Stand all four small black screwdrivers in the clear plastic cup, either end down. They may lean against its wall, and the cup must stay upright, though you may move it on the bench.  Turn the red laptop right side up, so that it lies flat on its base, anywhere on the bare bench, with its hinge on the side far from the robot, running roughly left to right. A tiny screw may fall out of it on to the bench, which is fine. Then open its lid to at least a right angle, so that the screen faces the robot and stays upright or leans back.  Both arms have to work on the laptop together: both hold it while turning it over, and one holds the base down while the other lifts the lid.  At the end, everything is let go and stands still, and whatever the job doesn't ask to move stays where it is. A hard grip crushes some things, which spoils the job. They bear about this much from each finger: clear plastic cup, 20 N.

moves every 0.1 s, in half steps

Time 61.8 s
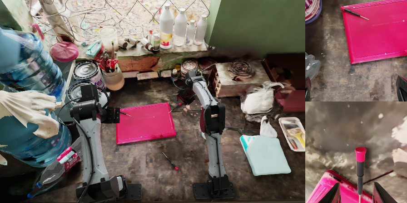C556 R541736411466594511561530427036 L444674350500590543600500500098

hold
R500496502
hold
hold
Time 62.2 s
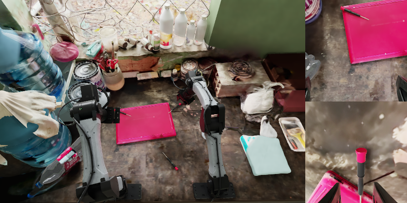C556 R541736411466593511561531427036 L444674350500590543600500500098

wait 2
R496522500
R492544500
R490560497
R489566487494502500500
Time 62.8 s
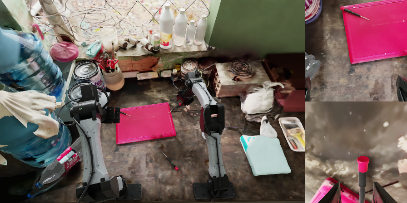C556 R540740413466593513561532427036 L444674350500590543600500500098

R489560487494500500500
R489552485494500500500
R489544485494500500500
R491542485494500498500
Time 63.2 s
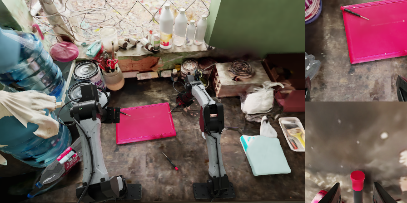C556 R540745413466593513560532426036 L444674350500590543600500500098

R491536485494498498500
R493534486494498498500
R491534485494498498464
R493534486494498498464
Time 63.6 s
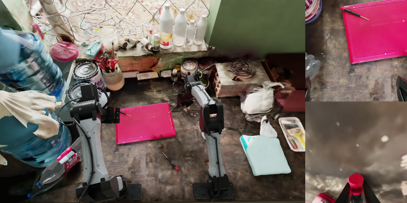C556 R540746413466593514559533426013 L444674350500590543600500500098

R493530482494498498487
R493530482494498498488
R493530482494498498488
R493528482492498498490
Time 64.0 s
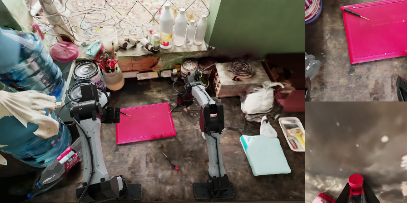C556 R540746413465593514559533426013 L444674350500590543600500500098

R493526482492498498490
R493500484494498498490
R493474484494498498490
R499446484
R502422494502496496490
R514398503523492487490
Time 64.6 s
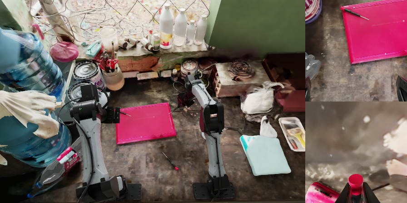C556 R541742409466594507559527424013 L444674350500590543600500500098

R530386502537488480490
R547374489544484471490
R555364483546482467490
R562372476544482463490
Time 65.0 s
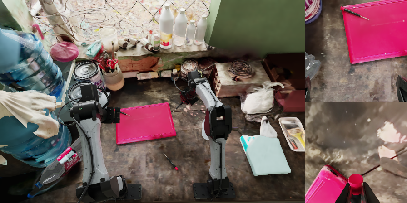C556 R546727407475594523567534434013 L444674350500590543600500500098

R566386466542482460490
R571396456541484456490
R575398450539486454490
R579400445539488454490
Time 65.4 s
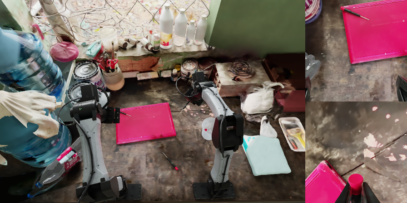C556 R554714400488591539577533446013 L444674350500590543600500500098

R584404441539490452490
R580416437535494454490
R576426434531496454490
R563442446522498461490
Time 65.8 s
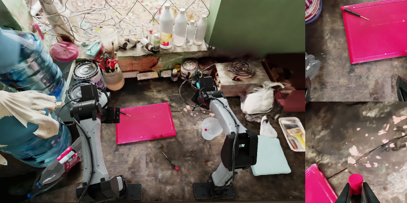C556 R563703391502584554585527454013 L444674350500590543600500500098

R563448444522498461490
R566450440524500461490
R560456439520500463490
R560454435522502461490
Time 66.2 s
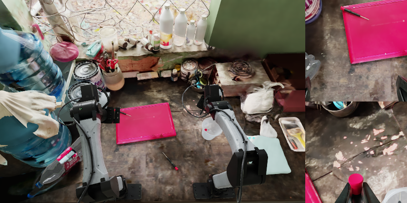C556 R570698382513577563588519458013 L444674350500590543600500500098

R560462435520504461490
R558468433516506463490
R547472457514506473490
R540476462512506475490
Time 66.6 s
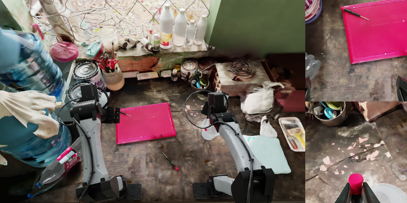C556 R576695375523569568590511458013 L444674350500590543600500500098

R538482464509506477490
R536482462509506479490
R532478466511506481490
R530482470511504483490
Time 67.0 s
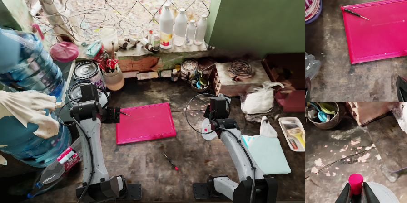C556 R579694370529565570590506457013 L444674350500590543600500500098

R528484474509504483490
R526484473507504484490
R524484475507504484490
R524484475509504485490
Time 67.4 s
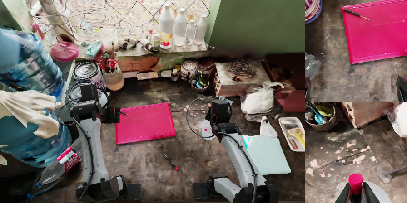C556 R581693368532562572590504457013 L444674350500590543600500500098

R521486479507504486490
R519488483505504490490
R517488487504504492490
R515488489504504492490
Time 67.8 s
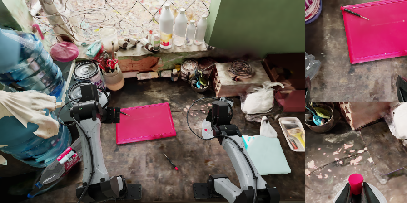C556 R582693367533561572590502457013 L444674350500590543600500500098

R513488489504504492490
R513488489504504492490
R510490493504504494490
R506494496
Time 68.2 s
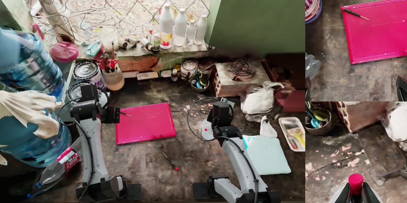C556 R583692366535558573590501456013 L444674350500590543600500500098

R504498498
hold
hold
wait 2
R498516502514504495490 L496524506498516502500
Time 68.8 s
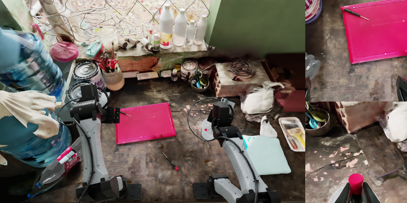C556 R584691366537556574589501455013 L444674350500590543600500499098

R500530504527508488490 L489546511496530504500
R498564494517510489490 L487564513494542506500
R495584486504506492490 L489570515492550506500
R497564488498504496490 L497552512494542504500
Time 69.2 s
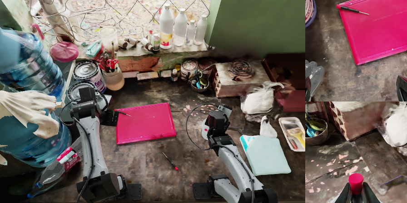C556 R585700366543545578587502452013 L441683352504592540599503483098

R493566490 L497550512496542502500
R488570493 L495550512498542502500
R488572493 L495548510496538502500
R488570491492498500490 L497558512494542502500
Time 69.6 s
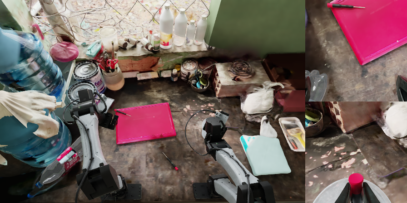C556 R584710364544544578587501451013 L440690354509593537594505466098

R488558495 L493562516496548502500
R488544497496498502520 L491572515494552502500
R490530497494500502520 L491576515494556504500
R490512501498500502515 L491574515494558504500
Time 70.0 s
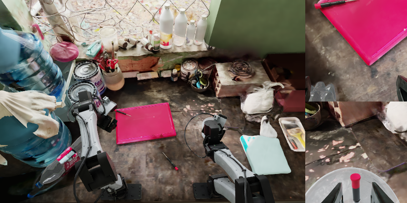C556 R584716363544545578587499451032 L437701357514594530583505445098

R490508501 L491574513496558504500
R492478504496498506500 L491574513496556502500
R494450506490496507500 L491572512496554502500
R493432516497494510500 L496552508498542500500
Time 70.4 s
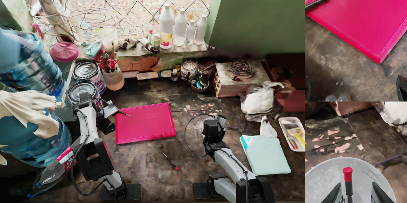C556 R584715361544551573587494451032 L435712360519596522566505425098

R488400527507492512500 L496554508496542500500
R491406517499492512500 L493558510496546500500
R472424498497482510500 L489572513496550502500
R451440481497472510500 L485572515496554504500
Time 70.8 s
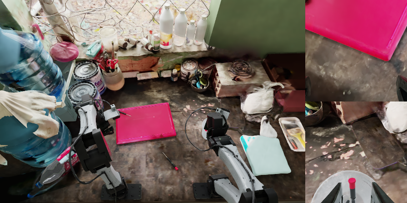C556 R583705361540556573589496455032 L433721362522596515549502413098

R434474462494464508500 L485564513498550504500
R424488459494460506500 L483558513498548504500
R428496464496462506500 L483546515500540504500
R430512458492462504500 L483544517502536504500
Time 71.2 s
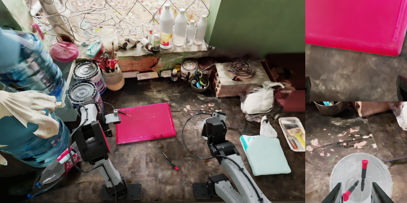C556 R574702353526559577595497470032 L432732363524597506528499404098

R429530450486462501500 L483546519502532504500
R433532450486464501500 L487544515502526504500
R435532450488466501500 L491552512502518504500
R435536446486466501500 L496556508502512502500
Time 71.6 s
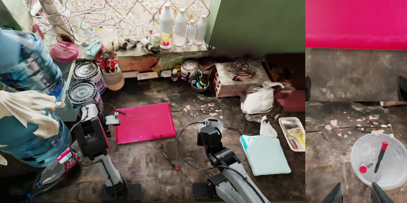C556 R564707345511563577599495490032 L430739367521597506517503402098

R441536448486468501500 L504562496498506500500
R443538450488470503500 L509550487492504496500
R443540447488470505500 L509530485492504496500
R447538449486474503500 L507514490
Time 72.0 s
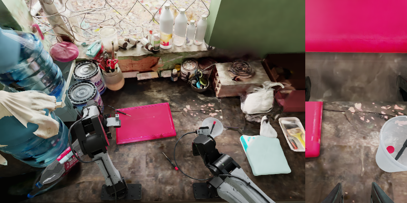C556 R554712336497568574599494509032 L430744367521598505516502401098

R447538447486474503500 L504512492
R445540447486474503500 L504512494
R453540449488476503500 L504512494
R455542449488478503500 L504510494
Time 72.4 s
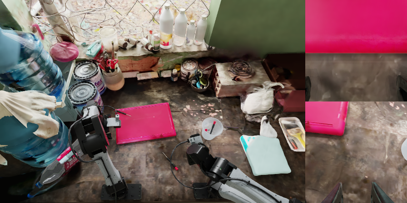C556 R545719328484572567596495528032 L430745366522597505515501401098

R455544447488476501500 L504506494
R459542449488478501500 L504504496
R459546451486478499500 L502502498
R459548453486478499500
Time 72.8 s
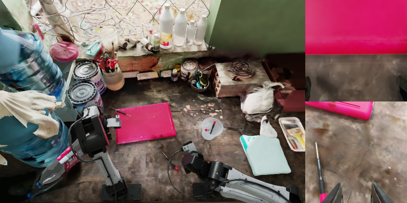C556 R537725320474576560590497543032 L430746366522597504515500401098

R459548453486478499500
R472534464488486499500
R476530468488486499500
R476526470488488501500
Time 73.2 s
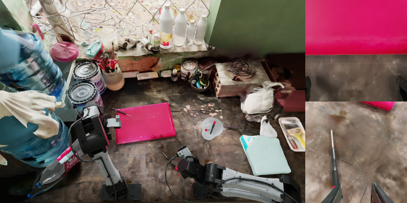C556 R532730315469578555586498551032 L430746366522597504515500401098

R478528469488486499500
R480526471488488499500
R483524475490488499500
R485522477490490499500
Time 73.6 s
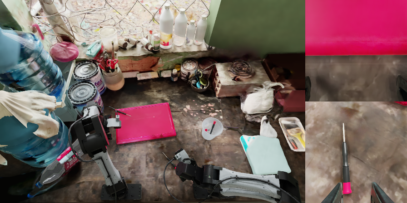C556 R529733312466579551583500556032 L430746366523597504515501401098

R487520477492490498500
R487518477492490498500
R487518477492492498500
R491516481492494500500
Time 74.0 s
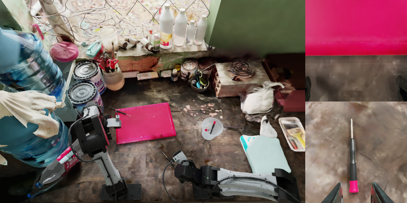C556 R527735310464580549580500559032 L430746366523597504515501401098

R495514484492496500500
R497510488492496500500
R497506488494498500500
R497506490494498500500
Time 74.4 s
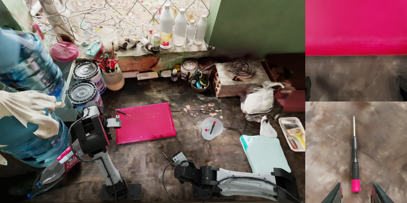C556 R527735310464580547580501560032 L430746366523597504515501401098

R498506492
R498504492
R498504494
hold
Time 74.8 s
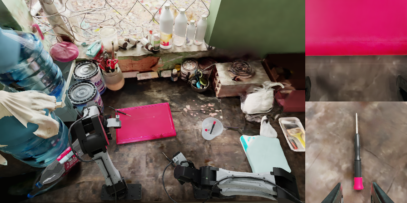C556 R527736309464581546580502560032 L430746366523597504515501401098

hold
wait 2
L510504501
L522512503
L528516502
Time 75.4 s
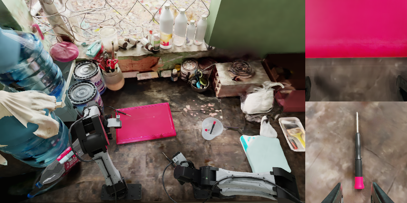C556 R527736308464581545580502560032 L431746367522597505514501401098

L532518498
L536516498
L540514496
L546512497
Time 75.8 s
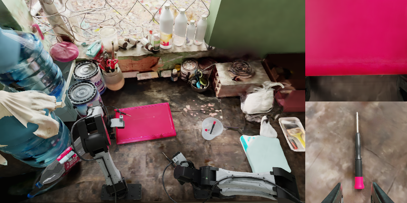C556 R527736308464581545580502560032 L435748367521598505514502401098

L556510495
L566510494496496496500
L579508493497496490500
L593504490497494484500
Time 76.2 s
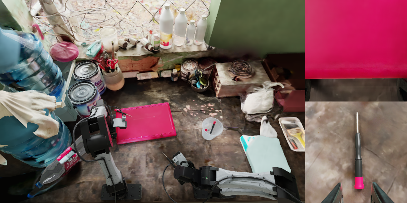C556 R527736308464581545580502560032 L436748368512599505514503401098

L607500488497490478500
L615496485498488474500
L617496485498488472500
L619494487500490472500
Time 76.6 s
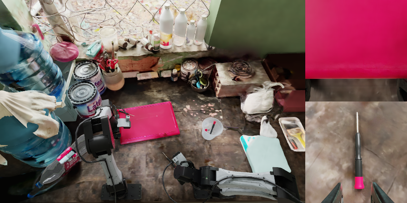C556 R527736308464581545580502560032 L441748367510599505518503402098

L623492481500486472500
L607488484500490470500
L591490487500492472500
L581492489499494476500
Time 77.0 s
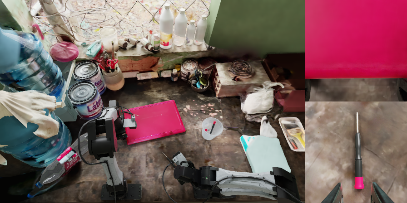C556 R527736308464581545580502560032 L450747366512599506522503403098

L579488491499494478500
L575488490499494478500
L573486490501496478500
L571486492501496478500
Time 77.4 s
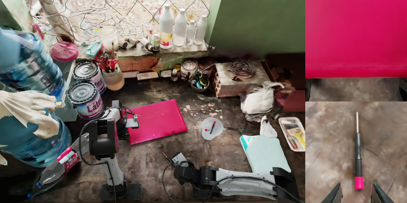C556 R527736308464581545580502560032 L453747365512599505525502403098

L571488492501496478500
L571486492501496478500
L564486494501498478500
L558486495501498478500
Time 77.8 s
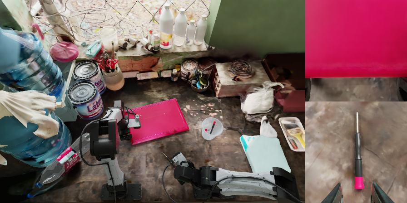C556 R527736308464581545580502560032 L456747365512599505526502404098

L554488495503500478500
L554488495503500478500
L500500500500500500500
hold
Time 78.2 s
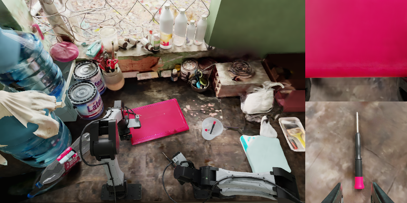C556 R527736308464581545580502560032 L456747365512599506526502404098

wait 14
R500514506 L492470500
R499528510 L484442497
R501538510 L476424501
R503544510 L473428518508486500460
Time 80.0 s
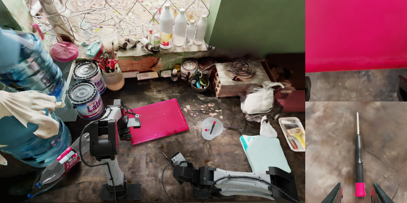C556 R525740310463580546580503560032 L456742362515599500526496404088

R499544510 L470436528508472502460
R502542504 L476452531504458502460
R504540500496498496500 L478466527498450500477
R506532494 L480478525494446500488
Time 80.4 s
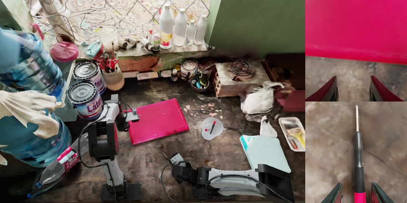C556 R525746311463581547580502560032 L455736367516599502542496409037

R511528491 L480486525490444497500
R511520491 L481490521488442497500
R515522491 L481490523488442497500
R515522489494498496468 L481488523488442499500
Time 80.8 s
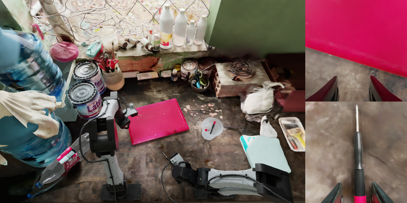C556 R525746312462579548580502560022 L455736370519598499563487423036

R517522489494498494468 L480488525488442499500
R513518489492498496488 L478488525490440499500
R511516489492498496488 L479488523490440499500
R509490490492498496488 L479488521488442499500
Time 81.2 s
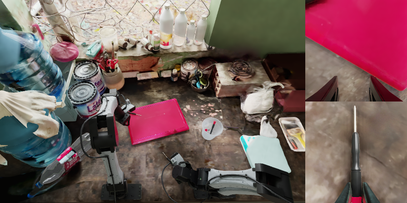C556 R525746312463579549580501559013 L454735373521598498580481444036

R508466494492498496490 L481490523488442497500
R504440500492498498490 L480490525488442497500
R490420505494496504490 L479490523488442497500
R491406517494494500490 L479488521488444499500
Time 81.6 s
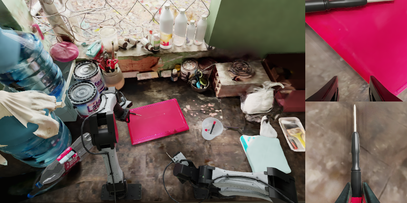C556 R530740311471584545580496559013 L454735376525597497591475468036

R501402524491490489490 L481490519488448499500
R503418522491488487490 L481490515490456501500
R505418522491484487490 L479490515492458502500
R515422523489482481490 L477490515492458502500
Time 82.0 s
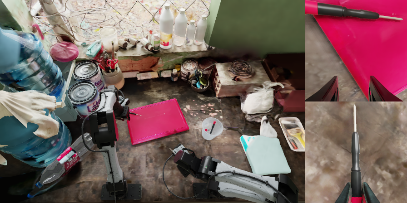C556 R534728315480590540579491560013 L455734379528596497595472488036

R513424523491482483490 L477490515492460502500
R511422525491480483490 L477492515490460499500
R519420525489480481490 L479492515490458499500
R517424525491482483490 L477492515492462502500
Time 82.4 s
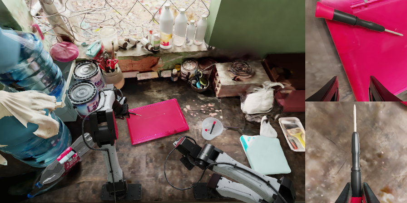C556 R539717318493594532574483565013 L455734381530595497595470507036

R518426529491482483490 L479492515492460502500
R528426532489482479490 L477490517490458501500
R526434532491484483490 L477490515492460502500
R532438536491484481490 L477492515490460501500
